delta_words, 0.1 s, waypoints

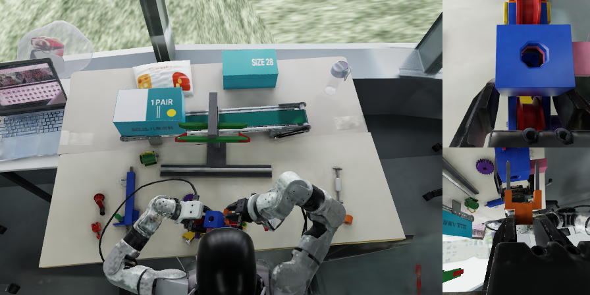R 2 825 219, -68 73 8, -24 -11 -97, 17. L -48 969 224, 83 54 -14, -15 -3 -99, 50. Camera 1063, -1 90 45, 100 2 0

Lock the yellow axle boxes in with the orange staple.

R right 2 down 15 near 4 tipaway 3 ccw 3 tipright 3 close 17 L left 1 down 1 near 5 cw 2 tipleft 1 close 42
